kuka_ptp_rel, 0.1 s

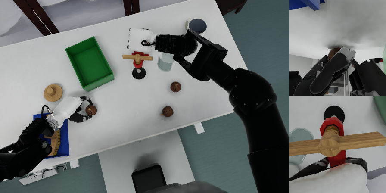R joints 76 -7 -2 32 -129 -7 25, 589 -102 104, 24 -12 -96, 46 89 0, 36, tips -18 135 187, -13 184 189, -25 143 149, -46 147 143, -68 151 138. L joints -65 38 20 -77 64 16 -7, 407 155 22, -24 -71 -66, 95 -32 0, 42, tips 44 112 189, 43 190 193, 49 130 148, 69 135 140, 89 138 129. Camera 191 -17 810, 26 -7 -96, -26 -96 0

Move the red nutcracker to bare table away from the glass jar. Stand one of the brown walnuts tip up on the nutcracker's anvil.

R: PTP_REL {A1 -0.02, A2 -0.05, A3 0.00, A4 0.10, A5 -0.01, A6 0.00, A7 -0.07}
R: GRIP(16.5)
L: PTP_REL {A1 0.00, A2 -0.04, A3 0.00, A4 0.06, A5 0.00, A6 0.01, A7 -0.04}
L: GRIP(25.0)
